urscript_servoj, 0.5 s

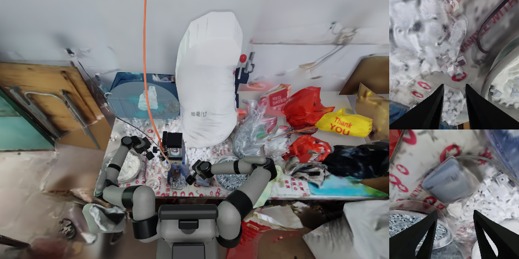R joints -74 38 -101 -115 -23 37 -58, 348 -90 101, 16 -15 -98, 73 68 1, 51. L joints -29 46 -26 -86 -55 -37 -69, 519 286 81, 18 5 -98, -61 79 -7, 30. Camera -156 1 1302, 56 -3 -83, -2 -100 3
servoj([-1.2870, 0.6674, -1.7681, -2.0093, -0.3930, 0.6397, -1.0036]) # right
rq_move(110) # right
servoj([-0.5045, 0.8021, -0.4455, -1.4983, -0.9528, -0.6464, -1.2072]) # left
rq_move(169) # left

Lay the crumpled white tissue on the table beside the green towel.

servoj([-1.1217, 0.5250, -1.5877, -1.6292, -0.3873, 0.6166, -1.1688]) # right
rq_move(91) # right
servoj([-0.5069, 0.7942, -0.4440, -1.4865, -0.9527, -0.6517, -1.2082]) # left
rq_move(165) # left
